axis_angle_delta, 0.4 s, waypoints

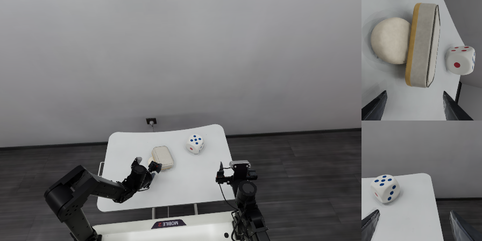R 242 -301 185, 97 -3 -25, -4 -100 -2, 83. L 298 46 69, 63 -47 -62, 32 -57 76, 65. Camera -88 -61 952, 62 -4 -79, -9 -100 -2

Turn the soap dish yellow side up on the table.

left position: 2.3 -2.0 -1.8; rotation: -0.40 0.65 -0.65 3.7; gripper: 6.5
